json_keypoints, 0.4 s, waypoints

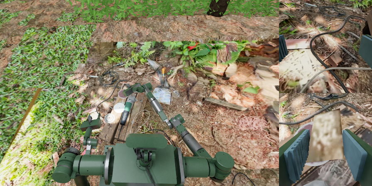R 701 140 84, 52 43 -73, 65 -76 1, 38. L 468 408 13, 93 0 -37, 11 -96 27, 86. Camera -158 40 1267, 57 -1 -82, 1 -100 2
{"right": {"points": [638.9, 87.9, 172.2, 682.6, 162.3, 83.8, 720.3, 117.8, 84.4]}, "left": {"points": [356.9, 407.8, 57.4, 474.2, 357.5, 27.2, 462.5, 459.0, -1.1]}}

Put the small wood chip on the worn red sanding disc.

{"right": {"points": [643.5, 84.0, 110.3, 698.6, 143.4, 21.2, 711.6, 128.1, 21.3]}, "left": {"points": [355.7, 406.8, 55.5, 472.9, 356.9, 25.1, 461.4, 457.4, -3.0]}}
